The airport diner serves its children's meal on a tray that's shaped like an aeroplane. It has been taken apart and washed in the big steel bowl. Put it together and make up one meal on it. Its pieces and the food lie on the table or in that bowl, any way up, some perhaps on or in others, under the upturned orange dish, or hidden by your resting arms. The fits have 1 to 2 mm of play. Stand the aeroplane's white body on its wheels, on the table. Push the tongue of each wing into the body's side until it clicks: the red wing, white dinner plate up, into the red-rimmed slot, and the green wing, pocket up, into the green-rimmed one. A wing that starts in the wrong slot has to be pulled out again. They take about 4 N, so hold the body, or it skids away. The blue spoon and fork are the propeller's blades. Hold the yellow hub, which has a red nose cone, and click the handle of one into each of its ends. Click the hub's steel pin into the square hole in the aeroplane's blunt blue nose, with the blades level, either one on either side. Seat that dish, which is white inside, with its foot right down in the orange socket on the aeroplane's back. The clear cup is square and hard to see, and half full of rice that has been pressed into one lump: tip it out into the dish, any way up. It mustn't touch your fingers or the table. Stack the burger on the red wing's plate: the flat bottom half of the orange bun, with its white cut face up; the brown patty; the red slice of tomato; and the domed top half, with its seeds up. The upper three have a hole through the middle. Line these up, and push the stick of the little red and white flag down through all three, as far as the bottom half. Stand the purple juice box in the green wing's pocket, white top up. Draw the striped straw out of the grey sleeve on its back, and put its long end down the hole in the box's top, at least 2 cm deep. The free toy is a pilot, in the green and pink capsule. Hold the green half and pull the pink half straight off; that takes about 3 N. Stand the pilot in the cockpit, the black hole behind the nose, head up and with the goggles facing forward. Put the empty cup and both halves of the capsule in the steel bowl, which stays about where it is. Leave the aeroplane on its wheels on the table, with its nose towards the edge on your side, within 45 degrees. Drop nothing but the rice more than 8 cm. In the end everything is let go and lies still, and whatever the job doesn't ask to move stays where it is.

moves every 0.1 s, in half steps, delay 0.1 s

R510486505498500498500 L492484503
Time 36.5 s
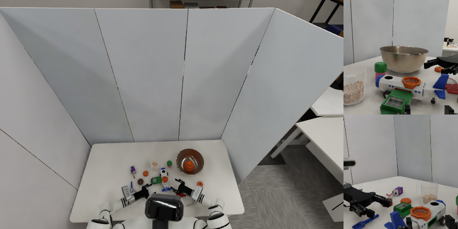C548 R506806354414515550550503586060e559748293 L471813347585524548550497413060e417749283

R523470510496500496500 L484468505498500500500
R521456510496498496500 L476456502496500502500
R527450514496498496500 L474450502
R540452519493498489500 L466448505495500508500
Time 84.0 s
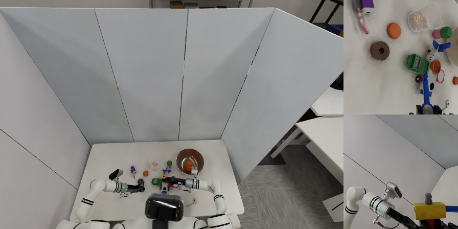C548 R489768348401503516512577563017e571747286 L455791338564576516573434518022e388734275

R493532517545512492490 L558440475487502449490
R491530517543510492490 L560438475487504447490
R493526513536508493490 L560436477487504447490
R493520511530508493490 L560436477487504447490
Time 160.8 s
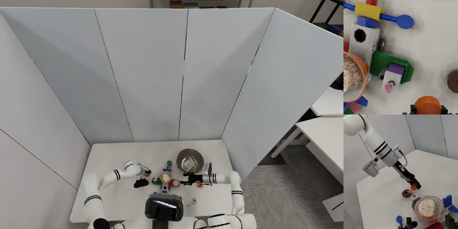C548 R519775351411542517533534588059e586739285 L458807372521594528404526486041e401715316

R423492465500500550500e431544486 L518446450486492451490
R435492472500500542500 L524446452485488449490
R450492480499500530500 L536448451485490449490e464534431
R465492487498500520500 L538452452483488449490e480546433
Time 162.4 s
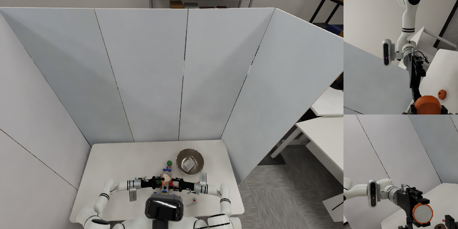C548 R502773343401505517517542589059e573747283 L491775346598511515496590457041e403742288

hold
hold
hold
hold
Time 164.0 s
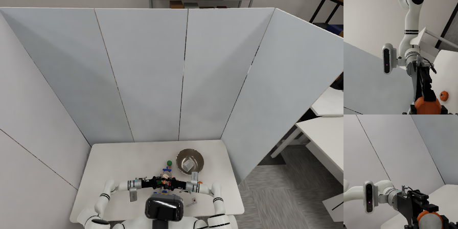C548 R490774345401504516516542589041e568749284 L491775346598510515497591458041e404743287

R500500498500500500484
R498500500500500500484
hold
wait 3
L500500500500500500516
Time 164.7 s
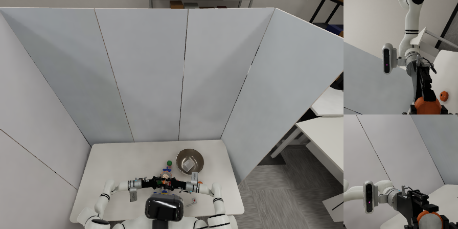C548 R490774345401504516516542589042e568749283 L491775346598510515497591458041e404743287

L500500500500500500516
L500500500500500500512
hold
hold
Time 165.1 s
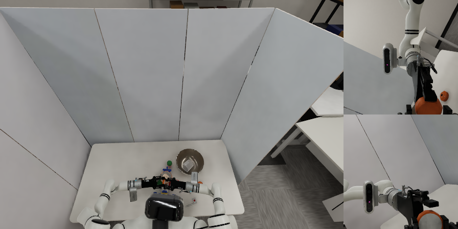C548 R489774345401504516516542589042e568749283 L491775346598510515497591458055e404743287

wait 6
L488500497
L474498496
L455498496
L447498495
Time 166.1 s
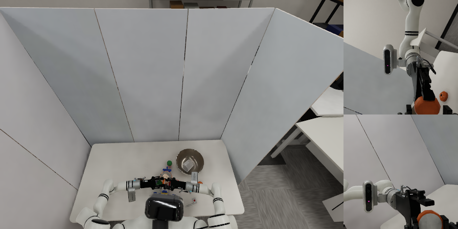C548 R489774345401504516516542589042e569749283 L488774345598510514497591458055e402742287

R516506505497500486490 L446502497496496502500
R533512511496502472490e551482487 L450506500490492505500
R554520519496504456490e569472490 L452518506481484512500
R569522526493504448490 L455530514473476516500
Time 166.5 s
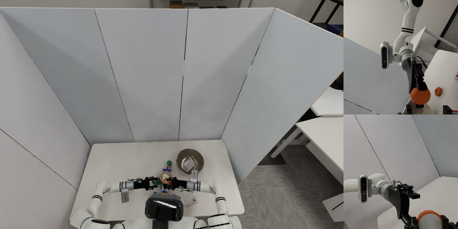C548 R493775346403517516522542588042e574747282 L478774345598513518497588452055e397740283

R566524524496502450490 L455542516468472521500
R560524521496502452490 L457546518464470523500
R562526525495502446490 L455544518466468523500
R569528528495500440490 L455544518466468523500
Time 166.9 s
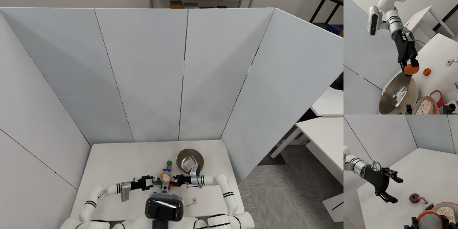C548 R505780350415551516539538584042e586739286 L471782349589532531498572431055e389736275

R565538530495498442490 L455544518464470523500
R555544529495498444490e499462574 L456542520466472525500
R528558526493498444490e467476585 L456540522468472527500e463444533
R500566520491496443490 L456536522470472527500e468438551
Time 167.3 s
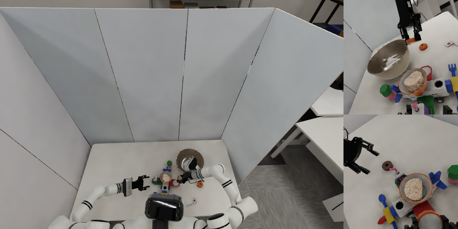C548 R517789356443582512552524582042e589729300 L463791352574555537507549413055e382727276

R481560516489496449490 L456536522470474525500
R473548514492494457490 L456534526470476525500
R469552509490496457490 L458532528470476525500
R466556505490496455490 L462528527470476525500
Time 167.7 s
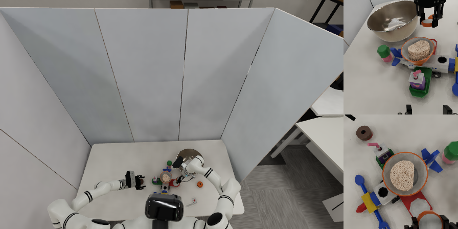C548 R515802358477597504558510581042e573725318 L454800355556576534523525406055e378715289

R472548502493496470490 L460532526468476525500
R480542498497496488490 L462534523468476525500
R496536498 L471530517472478521500
R496526496 L479524514475482516500
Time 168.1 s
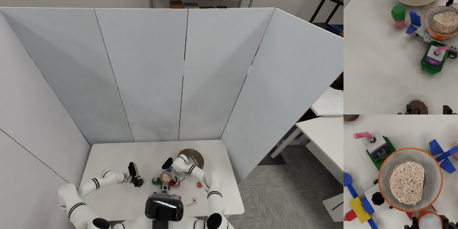C548 R511812359495600500558503581042e556724325 L445807359536591523539507408055e384710303

R500514498 L487518509483488510500
R502506498 L494512505489492507500
L498508498492496503500
hold
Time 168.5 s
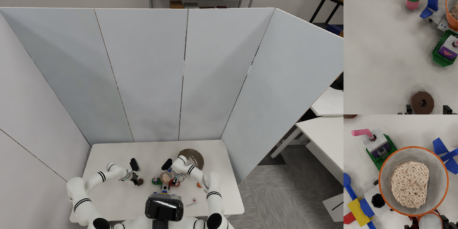C548 R511814359495600500558503582042e555725325 L443810361528595515547500412055e390710310

hold
hold
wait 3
R500508500
R500516500498502498490
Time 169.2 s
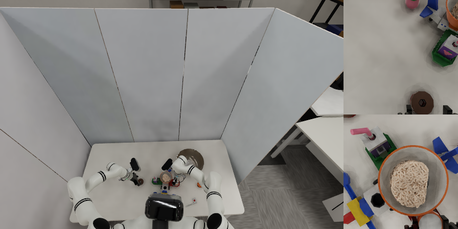C548 R511814359495600500558503582042e555725325 L443810361528595514547499412055e390710311

R500512498
R496506500
R496502500502498500515
R498500500500500500516
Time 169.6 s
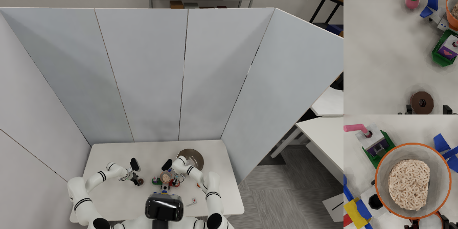C548 R511817359496600499558503581042e553726324 L443810361528595514547499412055e390710311

R498498500500500500512
hold
hold
hold
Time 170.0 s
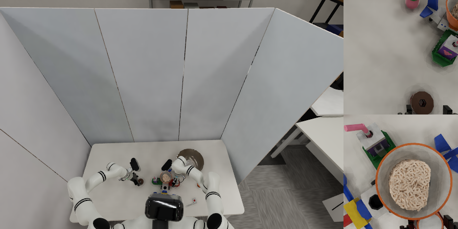C548 R511817359496600499558503581055e553726324 L443810361528595514547499412055e390710311

hold
L506518503
L513538507
L516544505
L516540503
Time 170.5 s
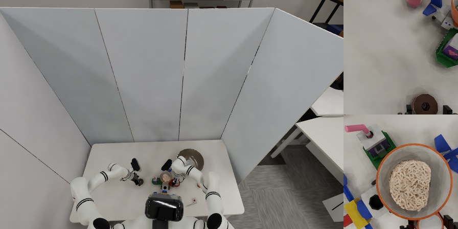C548 R511816359496600499558503581055e553726324 L444815362528595514547499412055e393713311

L512530503
L508522499
L504512500
L502506500
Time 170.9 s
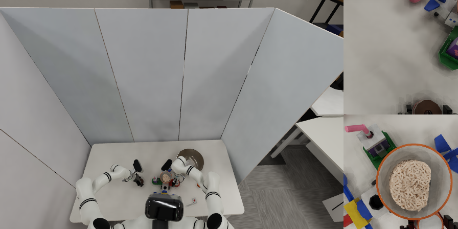C548 R511816359496600499558503581055e553726324 L446820363528595514547499412055e396717312

L500504500500500502472
L498502500500500502472
L500500498502500500482
L500500498500500500485
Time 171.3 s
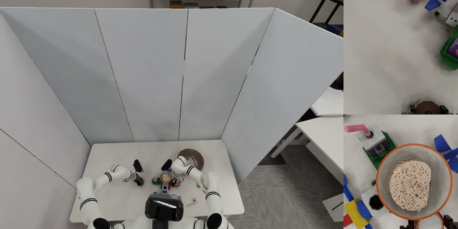C548 R511816359496600499558503581055e553726324 L446821363528595514547499412044e397717312

L496502498500500500485
L498502500500500500485
hold
hold
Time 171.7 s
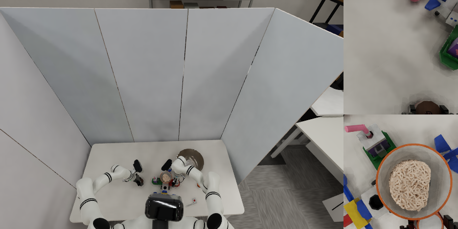C548 R511816359496600499558503581055e553725325 L446821363528595514547499412044e396717312

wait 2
R500486500 L500486498
R502472500 L500474498
R500458500 L496454502
R502450500 L497438506
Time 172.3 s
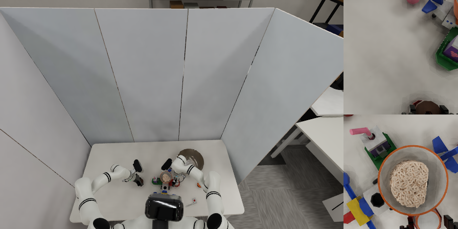C548 R511813359496600499558503581055e555724325 L446818362528595513548498412044e395714312

R508446503500500504500 L497408508
R516446503503500508500 L495388507
R551436504508498523500 L499384510
R583426505513498539500 L503390508
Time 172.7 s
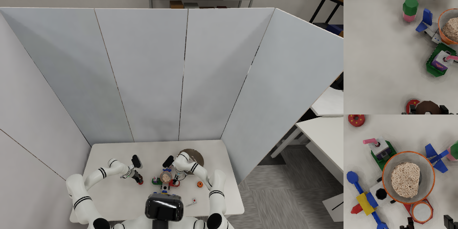C548 R513801359490599501556505582055e563721324 L447799362528595513548498412044e390704313

R613426510516502543500 L533396505502506502490
R613428506514500545500 L554400503502510502490e522460526
R597440502511502539500 L584418501502514502490e544474538
R580452499509504533500 L596440496502514504490
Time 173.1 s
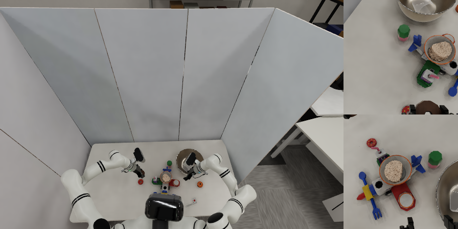C548 R531785361459590511550512586055e591721308 L455779362528595513545499410044e393693317

R554466497504502524500 L612460494502516502490
R538478499501504516500 L618474496502518502490
R514488499501500508500 L620492493500518504490
R506498499 L624500491500518504490
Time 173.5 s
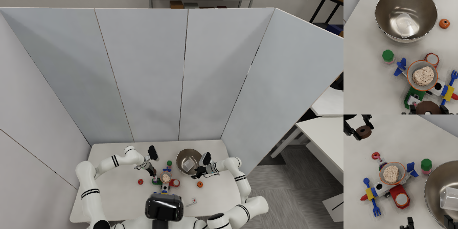C548 R541778361445582515548516586055e598719298 L477772361527596511536500407044e408690326

Re496508498 L622514489500516502490
Re496510496 L622524489500516502490e616528516
L612544490500516502490e613538504
L605560485500516502490
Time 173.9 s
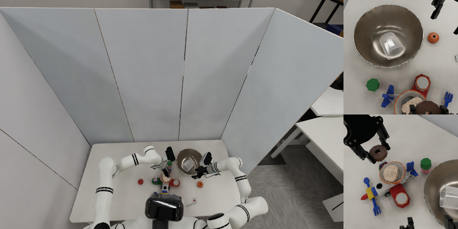C548 R542778361445582515548517586055e598720298 L500775361527596508526501403044e430694330

L573580488500510502490
L551592487500508502490
L521608492
L511614493
